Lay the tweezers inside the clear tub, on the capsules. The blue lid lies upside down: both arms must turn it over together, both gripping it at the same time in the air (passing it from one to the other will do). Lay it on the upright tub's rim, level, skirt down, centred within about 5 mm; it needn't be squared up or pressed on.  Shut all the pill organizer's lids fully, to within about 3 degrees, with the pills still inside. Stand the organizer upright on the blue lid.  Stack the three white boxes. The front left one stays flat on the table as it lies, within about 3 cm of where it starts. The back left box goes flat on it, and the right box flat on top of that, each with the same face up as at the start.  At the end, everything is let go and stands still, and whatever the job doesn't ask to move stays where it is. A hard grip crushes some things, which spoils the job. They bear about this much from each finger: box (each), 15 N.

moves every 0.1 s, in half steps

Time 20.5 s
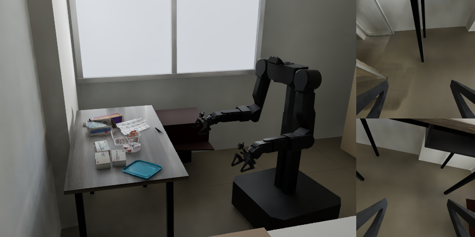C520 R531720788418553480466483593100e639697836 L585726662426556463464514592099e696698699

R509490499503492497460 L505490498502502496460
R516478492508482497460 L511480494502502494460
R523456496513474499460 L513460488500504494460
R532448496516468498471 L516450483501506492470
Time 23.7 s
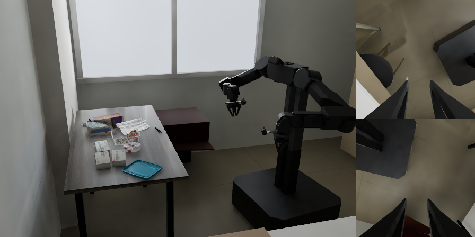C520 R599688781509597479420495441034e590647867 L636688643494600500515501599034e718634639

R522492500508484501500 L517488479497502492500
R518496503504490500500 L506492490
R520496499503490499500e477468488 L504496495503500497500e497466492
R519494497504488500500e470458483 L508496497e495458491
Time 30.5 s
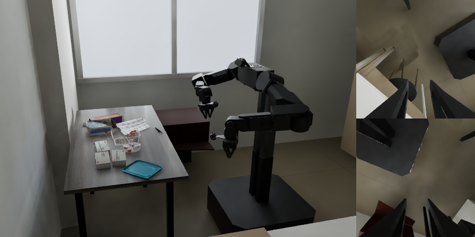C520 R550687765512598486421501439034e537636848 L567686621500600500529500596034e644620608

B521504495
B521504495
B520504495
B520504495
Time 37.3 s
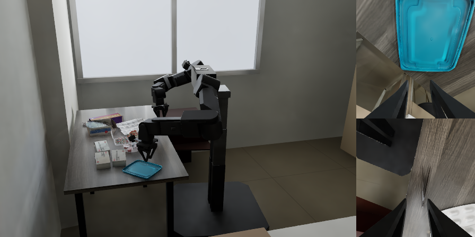C520 R474687755509598484412501453034e474636839 L465686609500600500545500589034e538620584

B521502495
B521502495
B521502495
B521502495
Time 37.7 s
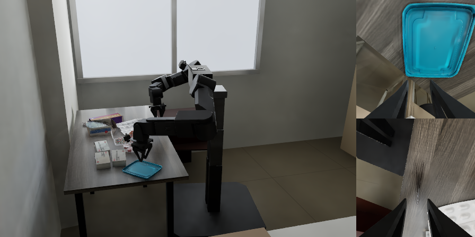C520 R469687754509598484411501454034e471636839 L459686609500600500546500589034e532620583

B521502495
B521502495
B521502495
B516501497
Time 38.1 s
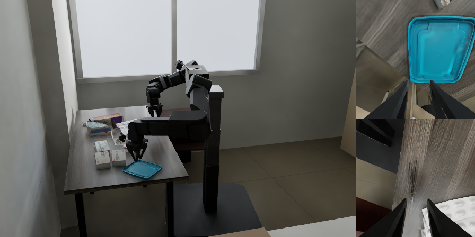C520 R464687754509598484411501455034e467636839 L452686609500600500547500588034e525620582

B511501498
B506500499
hold
hold
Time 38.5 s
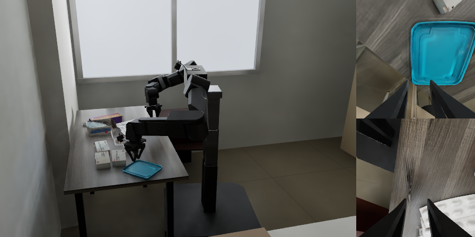C520 R462687754509598484410501455034e465636838 L450686609500600500547500588034e523620582

hold
R508518500 L496518498500502498500
R514536501500502500500 L490534493
R528554502500504496500 L483554487500502498500
R532558504502504496500e502506500 L483558487
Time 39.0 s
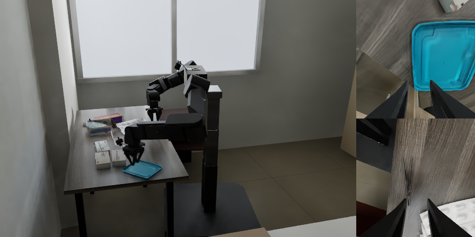C520 R464693754506598483410498457034e467639838 L449692608500600500550500587034e521624583

R530548504502502494500e496494500 L487550485e476510504
R517536511 L491540487498500500500e480498503
R504530502 L497532488
R510528503 L497528488
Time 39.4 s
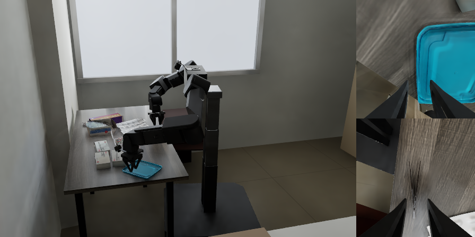C520 R467699754507598483410499456034e466639838 L447699607500600500550500587034e518626583

R510528503 L497524492
R506522502e494496498 L498520498
R504520500e492494496 L502518498
R498518506 L502520496e488496501
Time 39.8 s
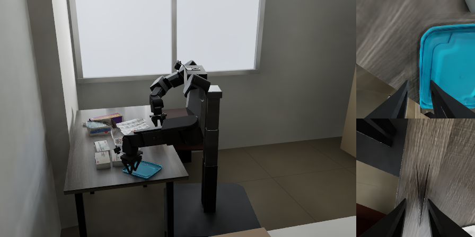C520 R469703755509598484410501456034e466640838 L446702607500600500550500587034e517627584

R492518502 L504524498e486496501
R494520500 L502518494
R496518500 L498512494
R500514500 L498508492
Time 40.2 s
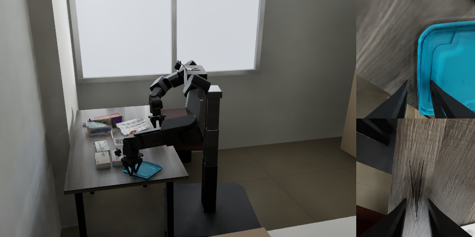C520 R467705755507598484410499457034e466640838 L447705607501600501550499587034e515627584

R504510498 L498506496
R502508498 L498504498
R504508498 L500504498
R502506498 L500506498
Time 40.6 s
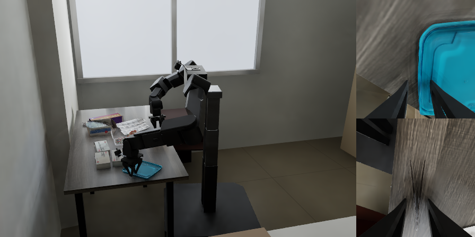C520 R468706755508598484410500457034e466640838 L447705606500600500550500587034e515627584

R500504496 L500504498
R500502496
hold
hold
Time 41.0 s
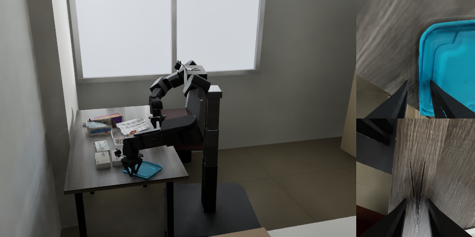C520 R468706755508598484410500457034e466641837 L447705606500600500550500587034e515627584

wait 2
R500500500500502500494 L500502500500500498494
R500500500500502500494 L500500500500500498494
R500500500500500500488 L498500502500500500488
R502500500500500500488 L498498500500500500488
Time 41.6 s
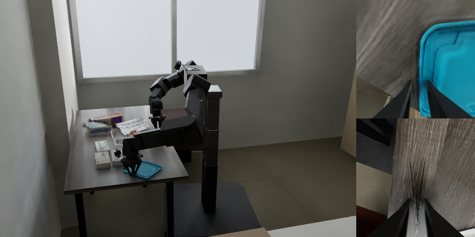C520 R468706755508598484409500457024e466641837 L446706606501600500550500587024e515627584

R500500500500500500488 L500498500500502500488
R500500500500500500490 L500498500500500500491
R500500500500500500492 L500500500500500500492
R500500500500500500495 L500500502500502500495
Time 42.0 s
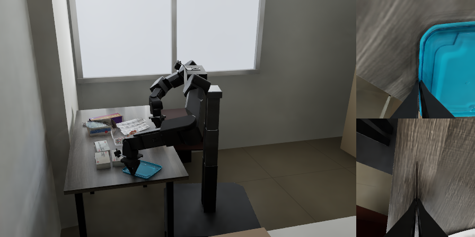C520 R468706755508598484410500457003e466641838 L446705606501600500550500587002e515627584

hold
hold
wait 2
R500476500500500500504 L500472500
R500450500 L500444500
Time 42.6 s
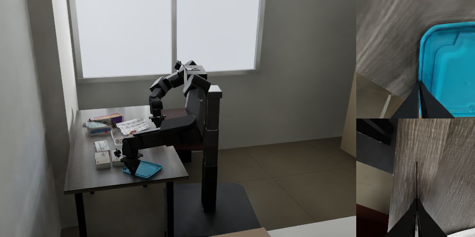C520 R468705755509599486409502458002e466640838 L447704606503600499550500586001e515626584

R496416496 L495412512510494505500
R492392494496498506500 L493394518516490507500
R473404482496506508500 L491424523517488509500
R464428474498512506500e461438484 L490460529521486509500
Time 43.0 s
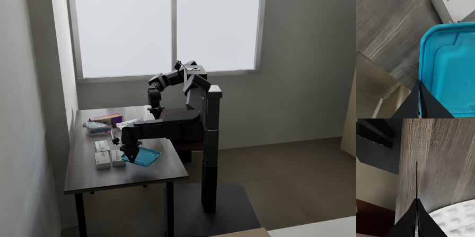C520 R465689753508599485407502464002e462632837 L445689610499599510543491590001e518620582

R462444468498512504500e455440475 L500484532522488503500
R458464461502510504500 L500488526520488503500e506480498
R453486455502516502500 L504492526520486503500e508478496
R451494453500518498500 L507492522518488501500
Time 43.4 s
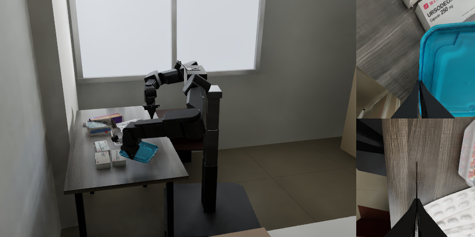C520 R457683745505599484404501474002e454626831 L444687616494597525535479591001e519618582

R439494454500522500500e455464453 L502488530522488503500
R433494456502524502500e453454451 L504492528522486503500
R434494462506520502500 L508494527520486501500
R441500456502522500500 L508496527520486501500
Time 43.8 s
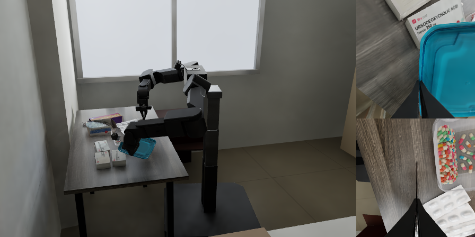C520 R447682737502599484401500488002e447622823 L443685622488592537528467590001e520617582

R437498456502524500500 L504494530522486501500
R441498456502522500500e465468446 L506494526520488501500
R437494452500522502500e465460444 L506494526522486501500
R430492460504522504500 L506494528522486501500
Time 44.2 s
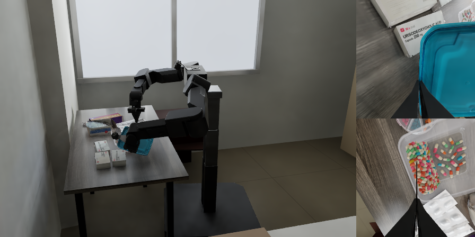C520 R434683727499599485400500506002e440619811 L442684629480583551519452586001e521616582

R436498458502522500500 L506494526520488501500
R439498456502522498500 L506492530522486501500
R437496454502524500500e476474440 L506494528522484501500
R439492454500524502500e477468443 L508496527520488501500
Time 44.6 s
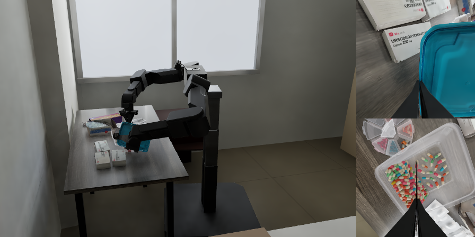C520 R423683717498599485402501522002e436618801 L441682635472574561512440579001e522616582

R438488464504520504500 L506494532524486501500
R446496467502520500500 L504490538530480502500
R465498480500512500500 L505492542530482504500
R484494493e495474484 L507492543532482504500
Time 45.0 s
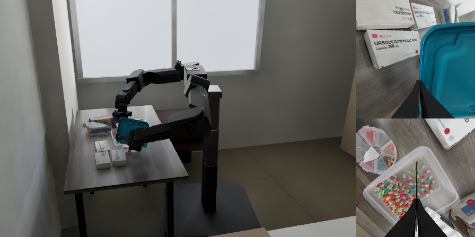C520 R416684711496599486405501531002e433616793 L440680642459558570505425566001e523617582

R494494502e496468494 L505492544534480502500
R488490507 L507494547532482502500
R494492502 L507494549532482502500
R498496502 L507494553536482502500e512548505
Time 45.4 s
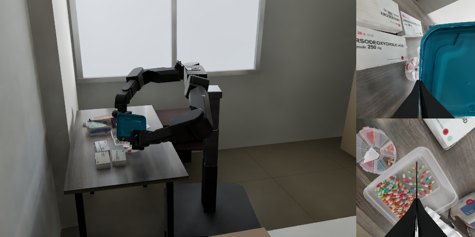C520 R415683712496599486405500531002e433613792 L438678649446541573500412548001e524621582

R496496500 L507496553536482502500e516558507
R496496500e498476492 L503492552538480502500
R496496500e498474492 L503486550536482504500
R496496502 L501486546536480504500
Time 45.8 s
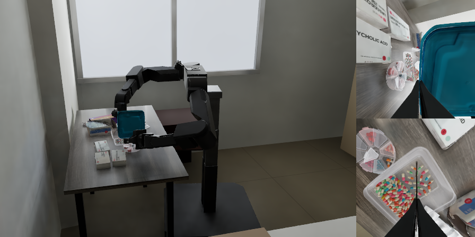C520 R415682712496599486405500531002e433610792 L438677658435523573499404529001e528634584

L504492530522488501500
R502502498 L503490522518490501500
R502504498 L501490518518490501500e529552522
L505494524520490499500e532564530
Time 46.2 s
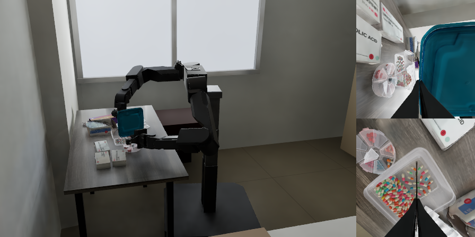C520 R415682712495599486405500531002e433610791 L437675662429512569499401516001e532645588

R502504500 L505494522518490501500
Re498486494 L505494510510496503500
Re498484494 L504496508508496500500
R496494504 L503500510510492501500e530550530
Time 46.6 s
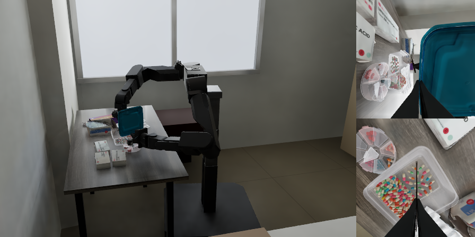C520 R415683712496599487405501531002e433609791 L437674666426505567499400507001e535653592

R498494500 L505498516514492501500e538562540
L505494512514492501500
L506496504506496500500
L504496496e512506505
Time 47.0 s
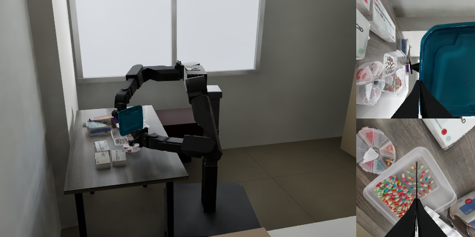C520 R415683712496599486405500531002e433608791 L437674668423500564500400500001e538661598

L506500496
L506500498
L506502500
L504502498
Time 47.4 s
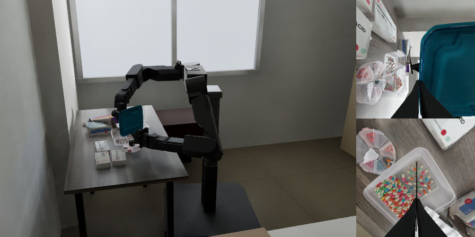C520 R415682712496599486405500531002e433608791 L437674668423500564499400500001e539661598

hold
hold
hold
hold
R498528500
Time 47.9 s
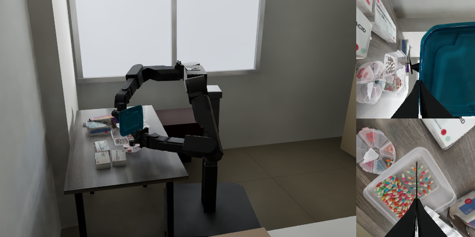C520 R415683712496599486405500531002e433608790 L437674668423500563500400500001e540661598

R498554502
R500548504
R504554502504498496500
R500548496
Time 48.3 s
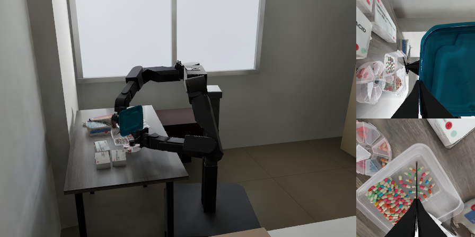C520 R414689712496599486405500531002e432611790 L437674668423500563500400500001e540661598

R500550498
R502548502
R502540502e502536498
R500532500e502532498
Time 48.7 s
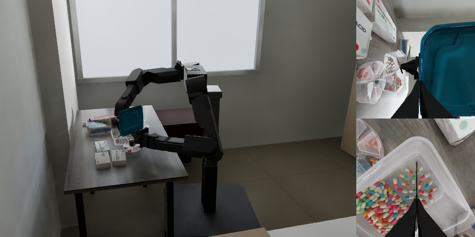C520 R414697713496599487405500531002e432615788 L437674668423500563500400500001e540661598

R506530498
R500522496
R498522496
R502526496
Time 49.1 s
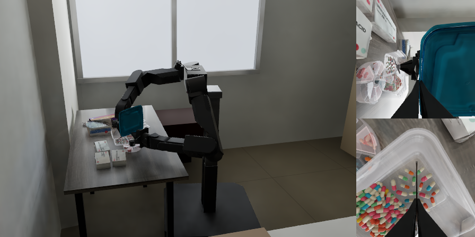C520 R414699713496599487405500531002e432618788 L437674668423500563500400500001e540661598

R502524496
R502518496
R502514496
R502512496
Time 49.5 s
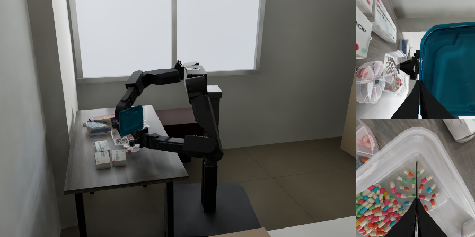C520 R414700713496599487405500531002e433619788 L437674668423500563500400500001e540661598

R504512496
R504512496
R502512496
R502508496
hold
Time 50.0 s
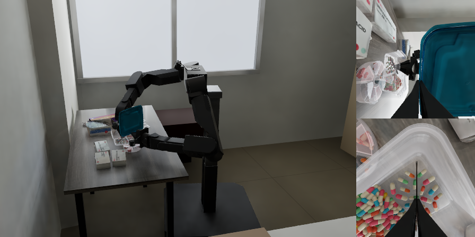C520 R414702713496599487405501531002e433620787 L437674668423500563500400500001e540661598

hold
hold
R502502500500498500533
R502502500500498500533
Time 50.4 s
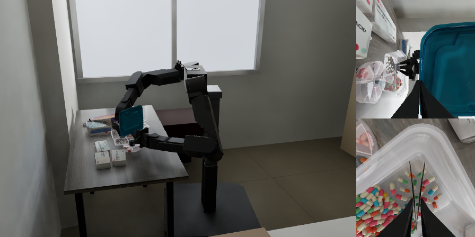C520 R414702713496599487405500530021e433620787 L437674668423500563500400500001e540661598

R500500500500500500522
hold
hold
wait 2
R500474500
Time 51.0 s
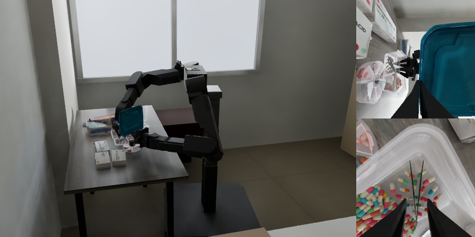C520 R414702713496599488405500530034e433619788 L437674668423500563500400500001e540661598

R500446500
R500406498496500502500
R500372492492498504500
R514380493481502511500
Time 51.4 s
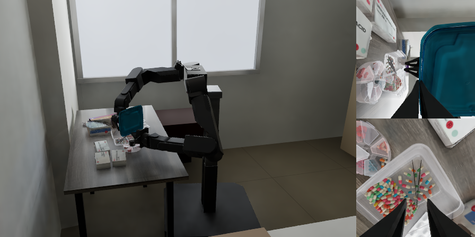C520 R414686712494599485406500533034e433613791 L437674668423500563500400500001e540661598

R533404490471506516500e516484565
R559438492469500516500e518514567
R567462488465500516500
R571478488467500514500
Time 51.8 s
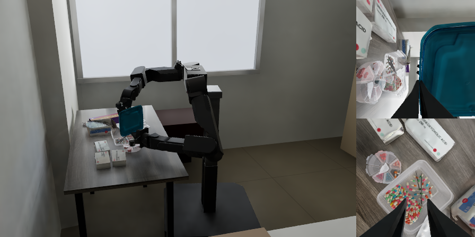C520 R419675709479591465408494540034e436614801 L437674668423500563500400500001e540661598

R571478492467500514500
R565472490467500514500
R567470492467502514500
R565472492467502516500
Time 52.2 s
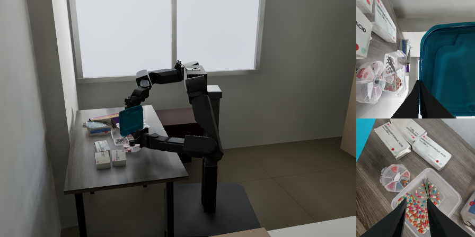C520 R428670706465577446412492546034e438622807 L437674668423500563500400500001e540661598

R569474490469500514500
R567476492469502512500
R567476492467502514500e518564505
R568482494469502512500e518570499
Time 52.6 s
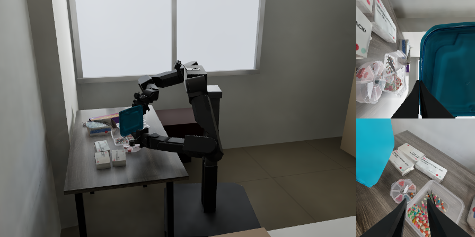C520 R435663704451555433416491554034e441632807 L437674668423500563500400500001e540661598

R571486492469500508500
R565480486469500512500
R565480478469500512500
R568486468469498510500
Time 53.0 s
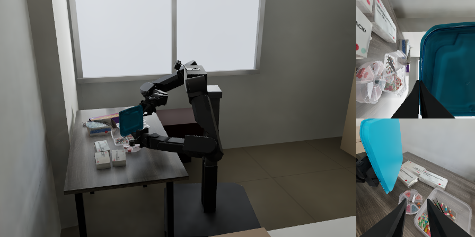C520 R443660702442535426420493559034e443644804 L437674668423500563500400500001e540661598

R560486466469500512500
R542496477484498505500e516554467
R528502476488498501500e518546473
R511492481484506507500
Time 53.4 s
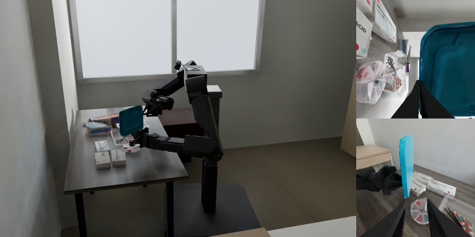C520 R452657697441518422420497560034e446655795 L437674668423500563500400500001e540661598

R510496473486506507500
R512500473490502505500
R507508486e517528491
R505504490496502502500e516526497
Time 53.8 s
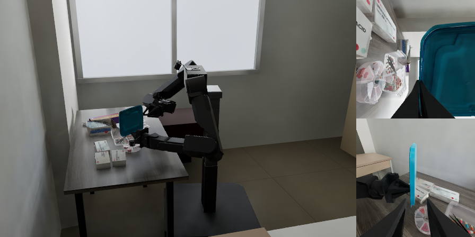C520 R454656692438509422421498562034e448661789 L437674668423500563500400500001e540661598

R503502490492504502500
R501496486492502505500
R503498486494502504500
R503500488494504504500
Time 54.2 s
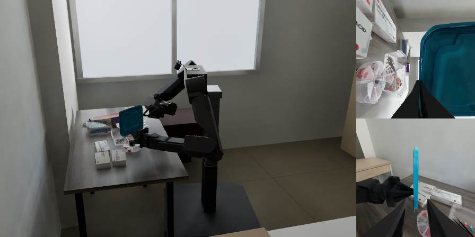C520 R455655690437502423423500563034e451665787 L437674668423500563500400500001e540661598

R503500490
R500504496
Re506506506
Re506506506
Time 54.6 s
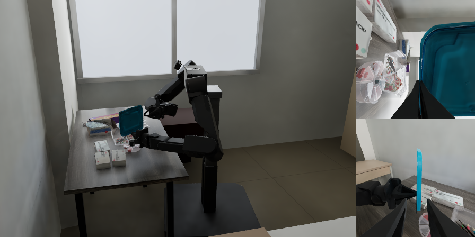C520 R455655689436501423423500564034e452667785 L437674668423500563500400500001e540661598

R496502504
R496502504
R496500502
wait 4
R489500491
R481500483
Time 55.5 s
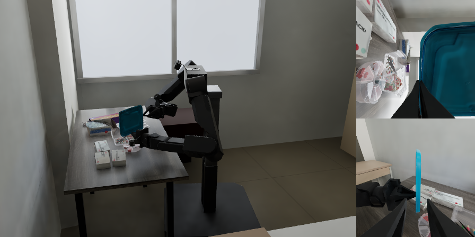C520 R454656688436501423423500564034e452667785 L437674668423500563500400500001e540661598

R479504481
R489498485
R493494484
R493494482
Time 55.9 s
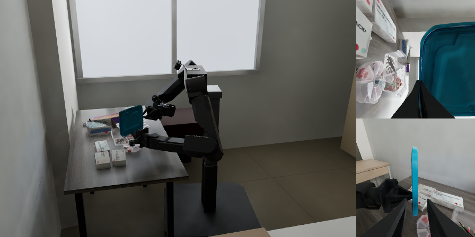C520 R451656686435501424424500565034e452667785 L437674668423500563500400500001e540661598

R491494481
R491494483
R491494483498498502500
R491494483
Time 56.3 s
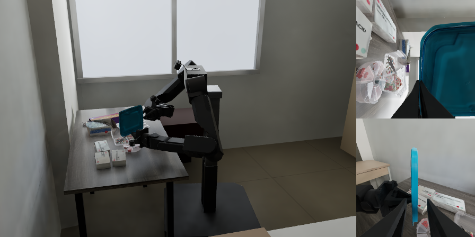C520 R449656684435500424424500565034e452667784 L437674668423500563500400500001e540661598

R495498488
R501496490
R502496492
R502494492
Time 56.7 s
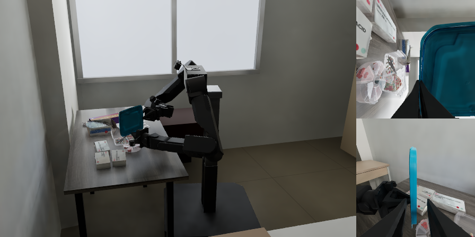C520 R448656684435500424424500565034e452667784 L437674668423500563500400500001e540661598

R502494492
R502494496
hold
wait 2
R502500500500500500492
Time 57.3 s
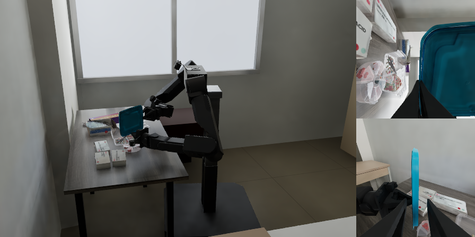C520 R449656683436500423423500564032e451666783 L437674668423500563500400500001e540661598

R502500500500500500492
R502500500500500500485
R502500498500500500485
R502498498500500500488
